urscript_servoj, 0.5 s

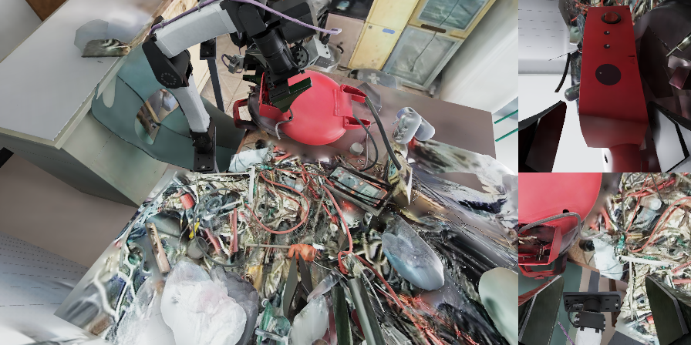R joints -11 85 110 -88 -5 -10, 272 -352 317, 47 -1 -88, 0 -100 1, 87. L joints -49 108 42 58 37 87, 258 -104 145, 5 -99 -11, -13 10 -99, 87. Camera 171 -829 810, 3 45 -89, 100 -7 0
servoj([-0.1847, 1.4840, 1.9266, -1.5304, -0.0801, -0.1672]) # right
rq_move(0) # right
servoj([-0.8572, 1.8795, 0.7244, 1.0190, 0.6530, 1.5259]) # left
rq_move(0) # left

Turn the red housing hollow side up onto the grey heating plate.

servoj([-0.8872, 1.9483, 0.8020, 1.0140, 0.6393, 1.5242]) # left
rq_move(151) # left
